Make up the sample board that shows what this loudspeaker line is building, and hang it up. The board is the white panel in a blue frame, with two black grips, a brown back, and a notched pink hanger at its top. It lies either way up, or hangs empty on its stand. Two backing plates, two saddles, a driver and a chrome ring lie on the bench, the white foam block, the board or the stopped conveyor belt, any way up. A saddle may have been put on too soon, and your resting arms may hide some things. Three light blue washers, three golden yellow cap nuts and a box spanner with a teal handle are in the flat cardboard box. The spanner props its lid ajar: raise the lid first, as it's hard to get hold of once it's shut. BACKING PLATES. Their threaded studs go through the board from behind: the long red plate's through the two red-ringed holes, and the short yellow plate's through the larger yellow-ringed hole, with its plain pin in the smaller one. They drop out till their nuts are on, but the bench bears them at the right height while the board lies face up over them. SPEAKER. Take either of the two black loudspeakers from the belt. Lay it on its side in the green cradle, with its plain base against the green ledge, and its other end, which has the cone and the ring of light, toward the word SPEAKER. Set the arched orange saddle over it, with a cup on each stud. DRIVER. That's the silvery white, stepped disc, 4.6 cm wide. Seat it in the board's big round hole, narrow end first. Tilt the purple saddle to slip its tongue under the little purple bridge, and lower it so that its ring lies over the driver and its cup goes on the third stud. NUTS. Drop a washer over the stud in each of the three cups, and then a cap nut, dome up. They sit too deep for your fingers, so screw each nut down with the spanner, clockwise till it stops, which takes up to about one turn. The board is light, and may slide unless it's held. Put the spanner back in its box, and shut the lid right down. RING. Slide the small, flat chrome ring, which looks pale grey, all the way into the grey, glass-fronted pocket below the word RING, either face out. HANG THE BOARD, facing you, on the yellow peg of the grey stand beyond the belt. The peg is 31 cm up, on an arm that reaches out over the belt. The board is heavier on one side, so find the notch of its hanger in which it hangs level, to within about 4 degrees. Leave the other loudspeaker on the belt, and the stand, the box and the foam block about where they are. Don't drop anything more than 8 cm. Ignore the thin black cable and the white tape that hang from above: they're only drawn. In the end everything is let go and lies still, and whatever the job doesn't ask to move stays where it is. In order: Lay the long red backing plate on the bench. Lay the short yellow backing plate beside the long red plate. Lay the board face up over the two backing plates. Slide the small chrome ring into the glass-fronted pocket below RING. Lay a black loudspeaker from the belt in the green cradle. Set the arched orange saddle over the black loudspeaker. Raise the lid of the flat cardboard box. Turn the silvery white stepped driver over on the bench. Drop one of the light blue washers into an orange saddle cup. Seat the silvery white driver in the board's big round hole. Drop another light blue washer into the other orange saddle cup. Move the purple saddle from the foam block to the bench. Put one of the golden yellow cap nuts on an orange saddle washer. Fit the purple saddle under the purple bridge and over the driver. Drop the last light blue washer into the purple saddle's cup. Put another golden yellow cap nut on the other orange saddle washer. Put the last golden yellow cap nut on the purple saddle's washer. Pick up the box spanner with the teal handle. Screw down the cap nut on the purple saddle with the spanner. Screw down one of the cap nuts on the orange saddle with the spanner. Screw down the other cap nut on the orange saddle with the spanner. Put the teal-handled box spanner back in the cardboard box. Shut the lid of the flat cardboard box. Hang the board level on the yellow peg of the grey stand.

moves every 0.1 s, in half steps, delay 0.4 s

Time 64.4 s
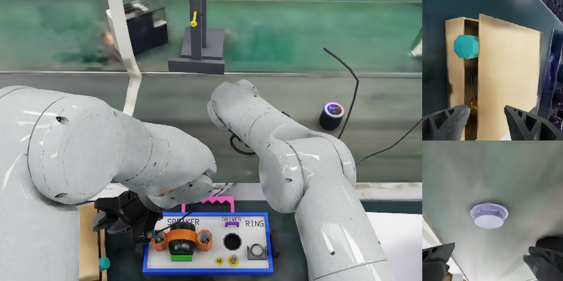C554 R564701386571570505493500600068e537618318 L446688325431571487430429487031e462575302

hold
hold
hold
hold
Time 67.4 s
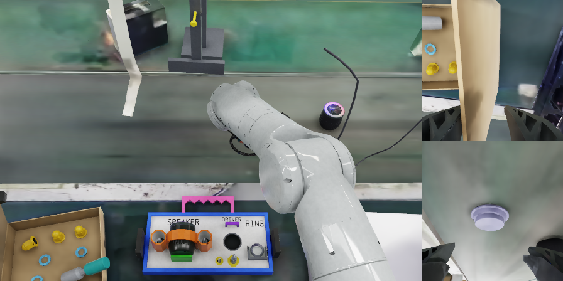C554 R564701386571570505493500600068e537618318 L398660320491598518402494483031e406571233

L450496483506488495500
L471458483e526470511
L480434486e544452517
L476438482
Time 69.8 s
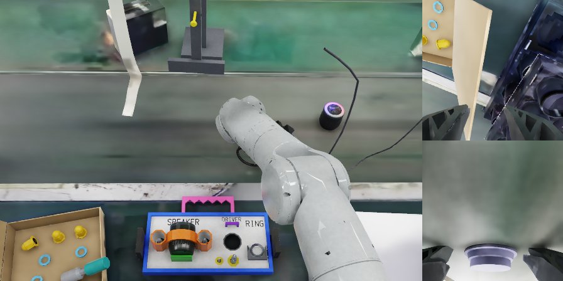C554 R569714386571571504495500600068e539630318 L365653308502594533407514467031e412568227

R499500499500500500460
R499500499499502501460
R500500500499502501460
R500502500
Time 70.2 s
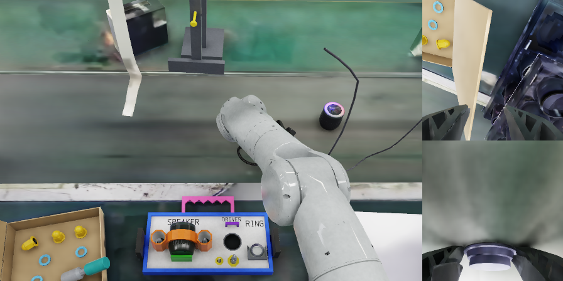C554 R570714387571570504495500600046e539631318 L365653308502594533407514467031e412568227

hold
hold
hold
R500464500 L522478504497496500516
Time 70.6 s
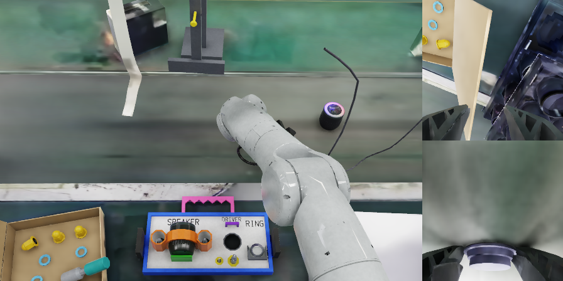C554 R570714386571571503495500600046e539631318 L365653308502594533407514467031e412568227

R500426500 L543456510493492498516
R493426507506500516490 L577468517487490498510e579438553
R484454506512502532490 L597490521485488498500e602428578
R482478498511504539490 L600530516480488499500
R477486499509502540490 L594554515480488499500
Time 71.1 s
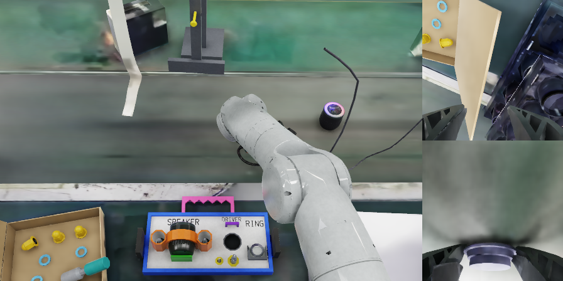C554 R570711385571571502495502600046e540627318 L368650309502594533408514464041e415566229

R476492497508502542490 L594568512480488499500
R478494496508504542490e587460487 L591568512480488499500e585484598
R479494497509504540490e592472483 L592572509482490498500e582496598
R476496497509504543490 L587574508482490500500
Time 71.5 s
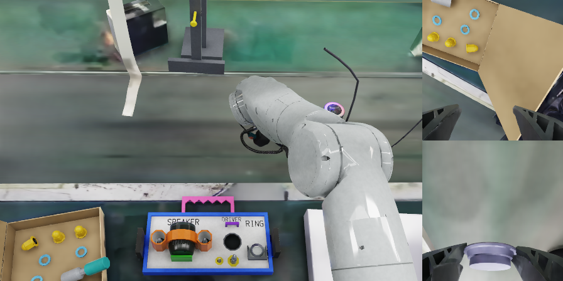C554 R567704386554584506497494600046e548609318 L385649314501597525412513454047e432555241

R475494499509504543490 L585578508482488500500
R480492499508504542490 L580580509483490499500
R479494497506504540490 L572588506484492501500e534526571
R479494497506504540490 L566594502486492502500e517528568
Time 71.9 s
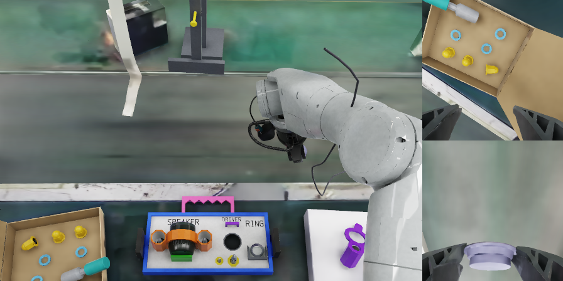C554 R562704385529595510501489599046e564601315 L404661318501599516418509444047e448553260

R477494499508504542490 L562598501487494498500
R480494499508504542490e570526473 L554602500489496499500
R479496497505504541490e565534474 L541594498490496501500
R478500496503504543490 L536584498492498500500e484538560
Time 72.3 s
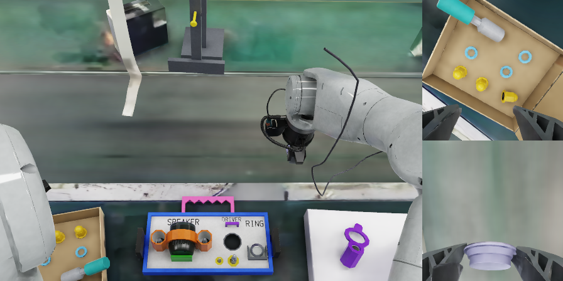C554 R557704384500599514507486599046e579600311 L418677322499600507423504436047e459557276

R479498497503504543490 L520548498494498500500e477518531
R483498496503504540490 L513516496
R485498498503504540490
R483500499503504540490
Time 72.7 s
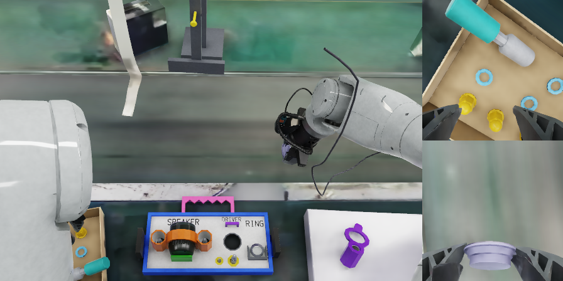C554 R553703383472594519514485598046e591605305 L428696323499600502426500433047e461564289

R485500498502504541490
R483500496501504540490e524556484
R486502496501504540490e519558486
R483502496502504541490
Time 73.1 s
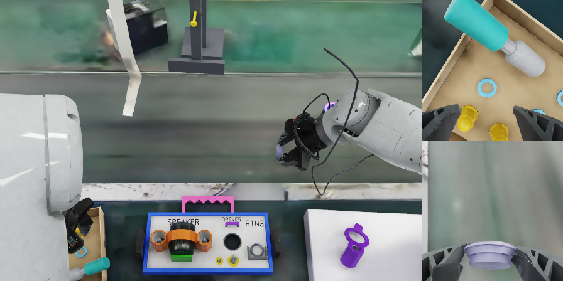C554 R548702382446581522520487597046e599612301 L430700323499600500427499432047e459566293

R486504496501502540490
R485504495501502540490
R486504499501502534490
R486506496500500533490
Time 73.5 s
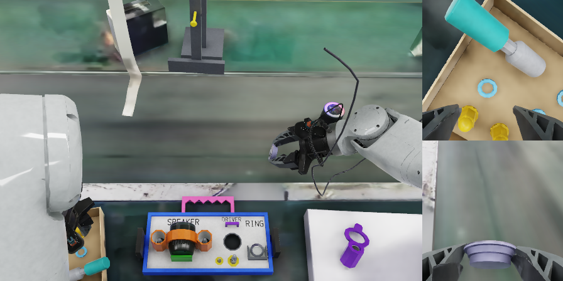C554 R543701382425561524524493597046e603622299 L430699323499600500427499432047e459566293

R492502500500500518490
R500508500
R501498504
hold
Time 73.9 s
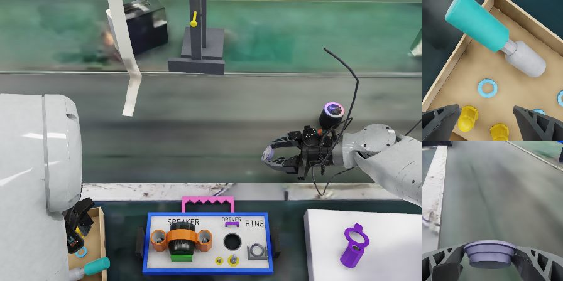C554 R540701381411538524526499597046e602631299 L430699323499600500427499432047e459566293

hold
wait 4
R500524500500500500507
R500548500
R499548496
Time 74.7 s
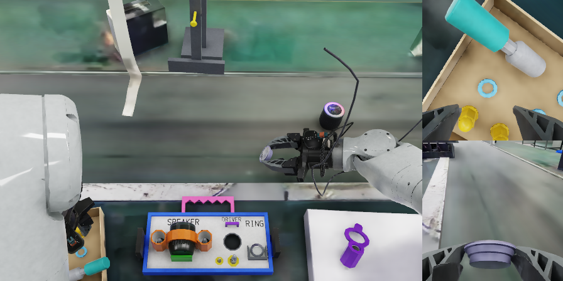C554 R539701381409534524526500597046e601635300 L430699323499600500427499432047e459566293

R500532497
R504516499
R506514497
R510510496
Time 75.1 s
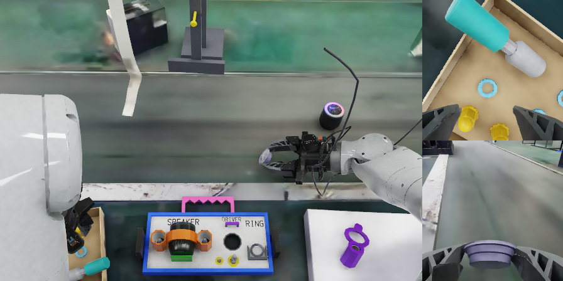C554 R539707381409534525526500597046e599638301 L430699323499600500427499432047e459566293

R513506496
R510506496
R507506496
R506506497
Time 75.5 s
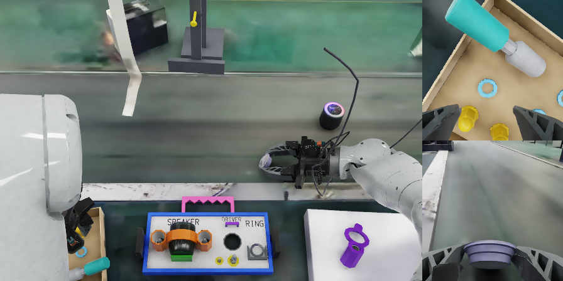C554 R540710381409534525526500597046e597640301 L430699323499600500427499432047e459566293

R504506496
R503504497
R503504497
R503504497
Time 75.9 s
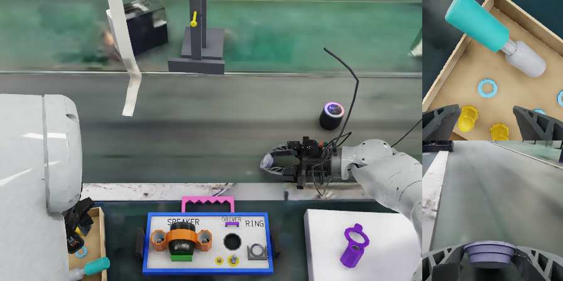C554 R541710380409533525526500597046e597641301 L430699323499600500427499432047e459566293

R503504497
R503504497
R501504499
R501504499
R500504497
R500504497
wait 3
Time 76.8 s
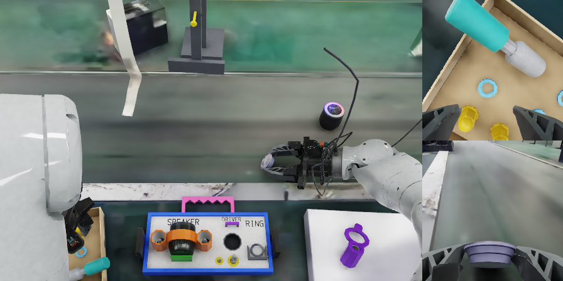C554 R541710380409533525526500596046e597641301 L430699323499600500427499432047e459566293

hold
R501504499500500500520
R501504499500500500520
R497496503501500501514
R496492504
R497492503
R498494504
R498496504
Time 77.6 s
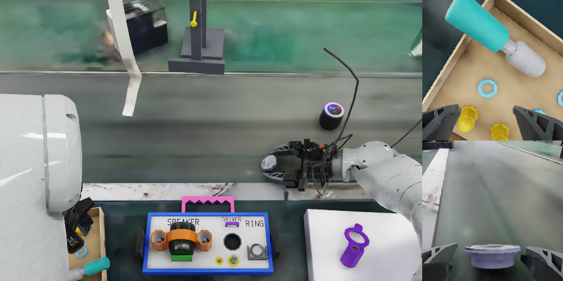C554 R542712380409535524526501597064e597641301 L430699323499600500427499432047e459566293

R514482498
R527466492
R539456492
R536454492
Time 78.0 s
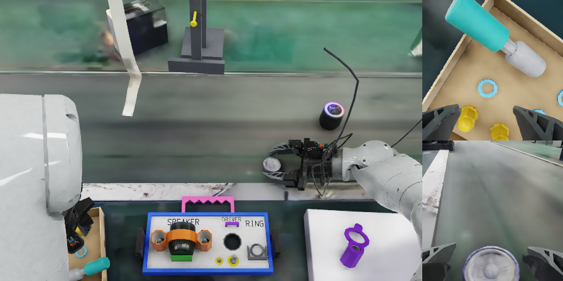C554 R542711380409534525526500597066e598641301 L430699323499600500427499432047e459566293

R522472494
R509490498
hold
hold
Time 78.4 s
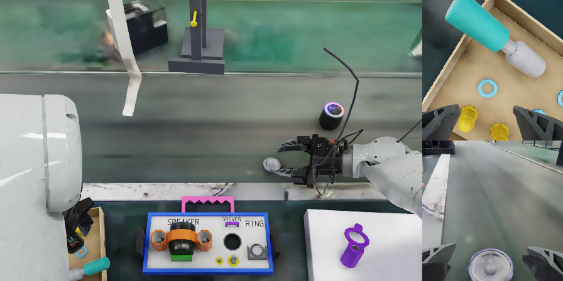C554 R547704379409533525526500597066e601637299 L430699323499600500427499432047e459566293

hold
hold
hold
hold
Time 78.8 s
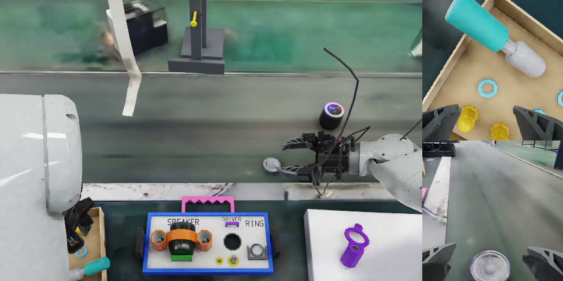C554 R548702378409533525526500597066e603635297 L430699323499600500427499432047e459567293

L500532500
L501566499500502500500
L503574497
L503564497e467538541
L501534501e473520521
L501512501
L500500506
L498500504
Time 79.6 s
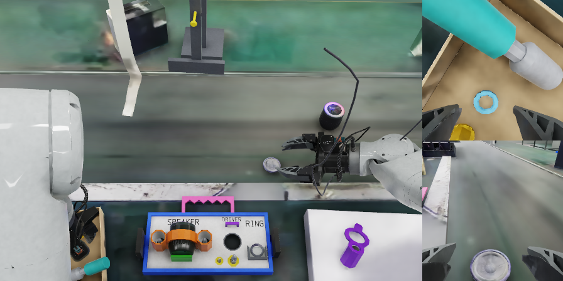C554 R548702378409534525526500597066e603635297 L430710323499600500426499432047e456572300

L498500504500502500460
L498500504500502500460
L500500503500500500467
L499500501500500500477
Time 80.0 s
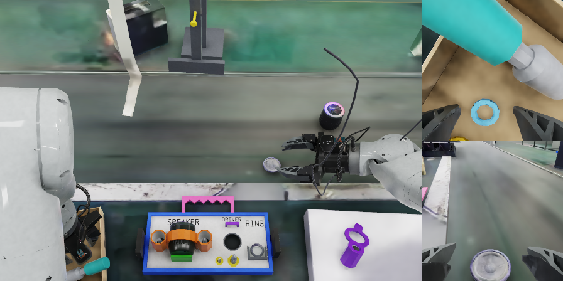C554 R548702378409534525526500597066e603635297 L430713322499600499426499432047e453574302

L499500501500500500477
L500500500500500500477
hold
hold
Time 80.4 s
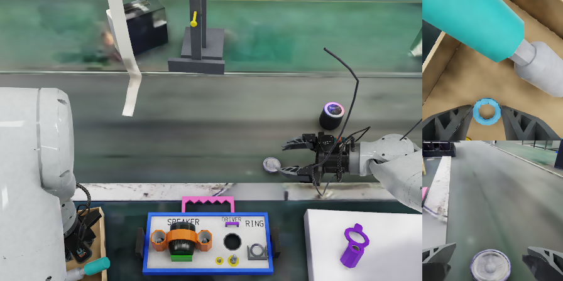C554 R548702378409534525526500597066e603635297 L430713323499600500426499433024e453574301

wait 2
R499500501496500487500 L500464500
R497498503496500474500 L500426500
R493486507498498467500 L532420506
R493486504495498464500 L566432508e534450433
R491484505495498464500 L600456504500500500490e533464444
R491486505496496463500 L616470507
R490486506495496461500 L622478504500502500490
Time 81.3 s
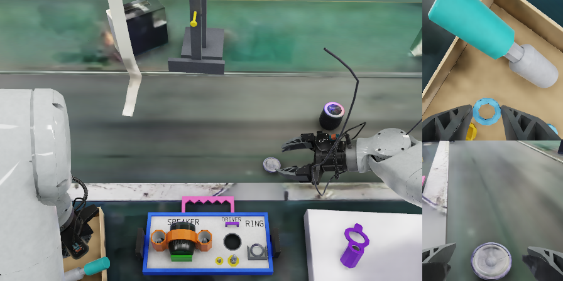C554 R548703378414546523526500597066e604630297 L431705323500600499426499432024e456569296

R488486505494496463500e485468513 L620480505501500501490e516486470
R490486506494494463500e479472516 L616482507e491486478
R487486506495494464500 L620480508
R486488505494494463500 L578508506
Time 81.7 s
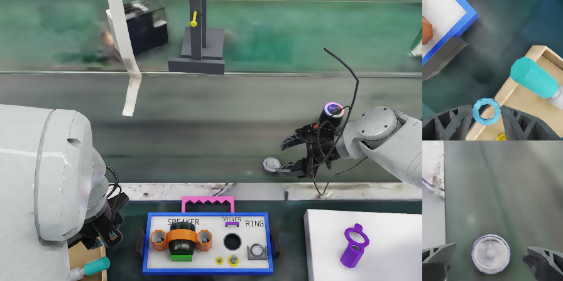C554 R548703378430569519524498597066e604620298 L451696324500600499428499430024e463562286

R487490504494496463500 L537536505e491520538
R490490504492496461500 L510532499e474514537
R491490505492494461500 L509512498
R491490508492494461500
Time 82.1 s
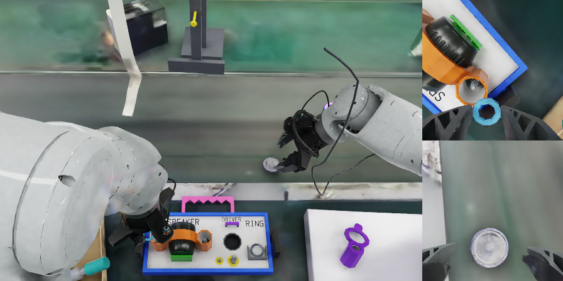C554 R547701379451586513521497598066e599614302 L472693325499600500429499430024e466561282

R493492507491496463500e433488533
R493494507492496467500e436496528
R488496505493496471500 Le484500503
R494500503495496483500 Le484500503
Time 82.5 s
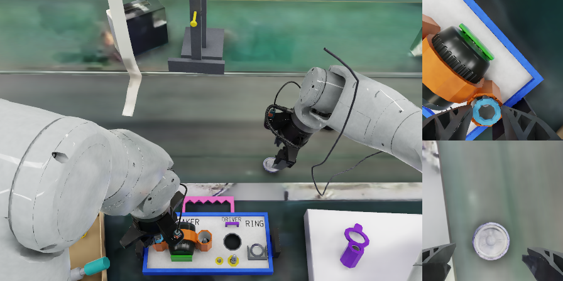C554 R546700379477597506518498598066e588607308 L475698325499600500428499430024e465563287

R497500503
hold
hold
hold
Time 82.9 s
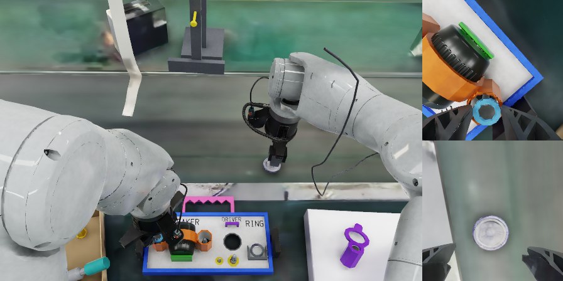C554 R545699379499600500515501599066e576606313 L475698325499600500428499431024e463563287

hold
L501500501
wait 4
L500500500500498500514
L500500500500498500511
L500500500500500500509
hold
hold
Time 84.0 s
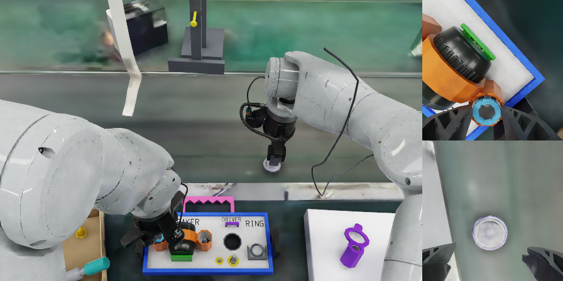C554 R545699380500600499515501599066e574605314 L475698325499600500428499430024e463563287

hold
L500476500
L500454500
L503442503
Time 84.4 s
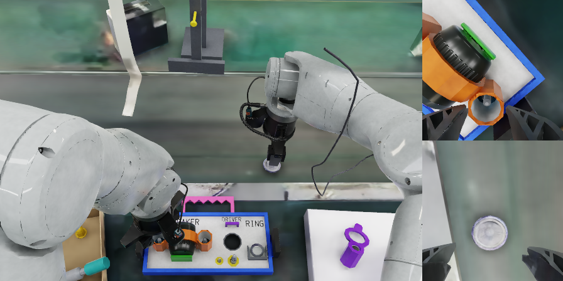C554 R545699380500600499514501599066e574605314 L475698325499600500428499430034e463563287

L501444501
L501466501e476486479
L501488501e482496495
hold
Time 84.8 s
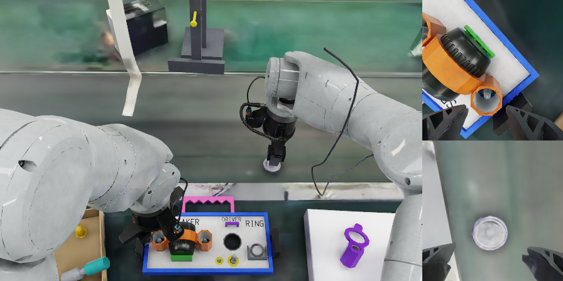C554 R545699380500600499514501599066e574605314 L475692325499600499428499430034e461561284

hold
hold
R501532499
R503564497
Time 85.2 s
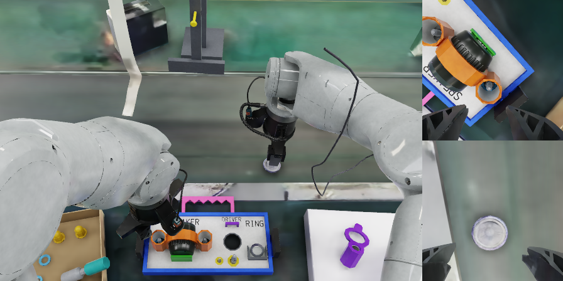C554 R545699380500600499514501599066e574606314 L476686326499600500428499430034e458558279

R502574493
R500564494
R499536499
R499512499
R499500501
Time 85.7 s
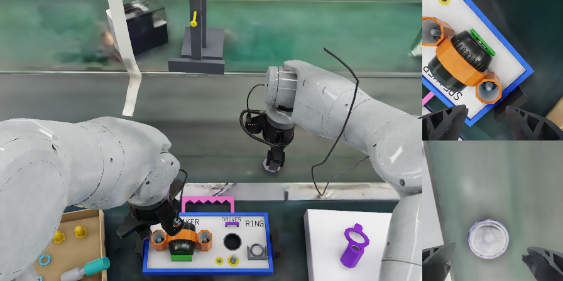C554 R545706380500600500514500599066e574609315 L476686325499600500428499430034e458558279

hold
R499498501503502500460
R499498501503502500460
R499498501500500500460
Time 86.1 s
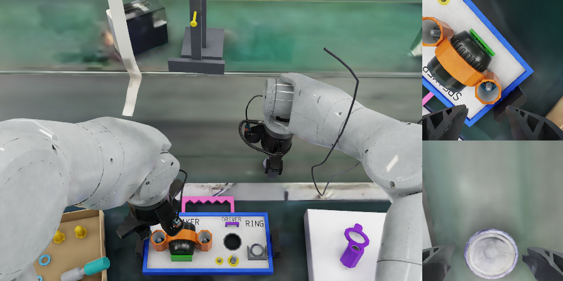C554 R546713379500600499514501599066e574613316 L475686325499600500428499430034e458558279

R500498503500500500460
R500500500500500500460
R500500500500500500460
hold
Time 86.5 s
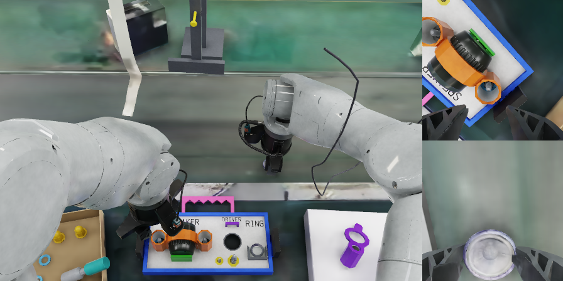C554 R545713379500600500515500599046e574613316 L475686325499600500428499430034e458558279

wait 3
R500470500 L465506497500498500513
R499438499 L430514493500498500513
R483432472503484500490 L399520486499496499507
R468446443503468500490 L388522485e422504503
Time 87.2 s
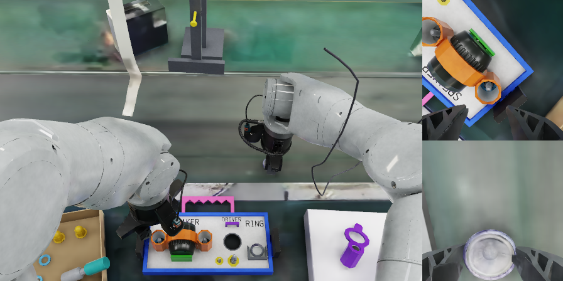C554 R545712379500600500515500599046e574612315 L475686325499600500428499430034e457558279

R452468414499458501490 L381524483e412508503
R450480408500454500490e535472477 L383526483
R449488404500452500490e532484479 L382524482499494499500
R443488400497454503490 L381524483497494500500
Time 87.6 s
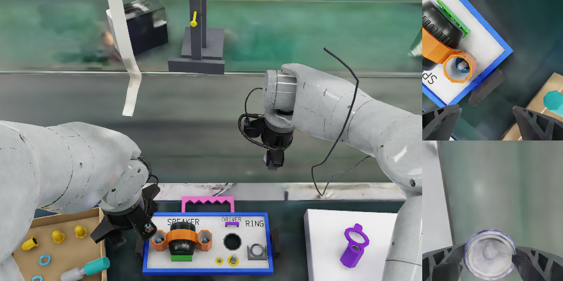C554 R543703375500600500508500600046e577606313 L461689324499600500428500431046e451558280

R446488403499454501490 L380524486499494501500e416522490
R446488406500452500490 L380524489e410526484
R447488405500452500490 L394520490501494499500
R447488405500452500490e502494496 L404516492
